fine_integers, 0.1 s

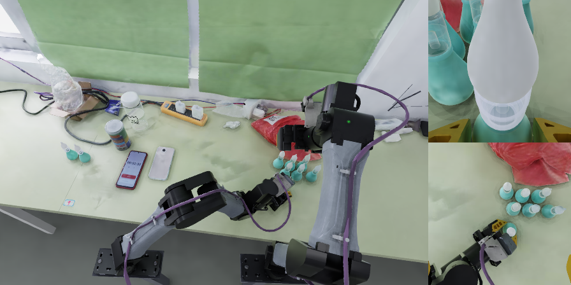R 276 -272 323, 48 2 -88, 0 -100 -2, 93. L 273 -293 24, 52 -75 -41, -82 -57 0, 38. Camera -114 -37 871, 57 1 -82, 3 -100 1
27633,-27172,32312,-30247,32,-7747,9300,27330,-29344,2416,20265,-10532,13117,3842

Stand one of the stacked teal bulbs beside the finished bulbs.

27631,-27164,32314,-30243,33,-7747,9300,27254,-29398,2390,20091,-10711,13114,5320
